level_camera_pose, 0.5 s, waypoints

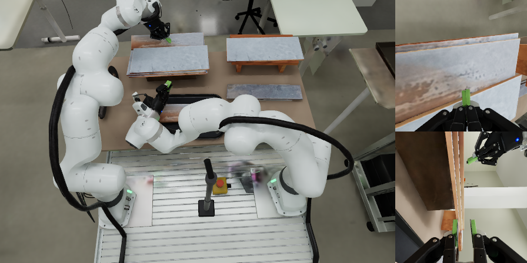R -154 928 680, 42 0 91, -1 -100 0, 24. L -165 901 948, 50 86 2, 86 -50 5, 0. Camera 1069, -1 91 42, 100 2 0
R461732420542500591499400500024 L459725487550586502586450505000

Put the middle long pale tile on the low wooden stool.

R461732420542500591499400501024 L459725487550587502586450505000
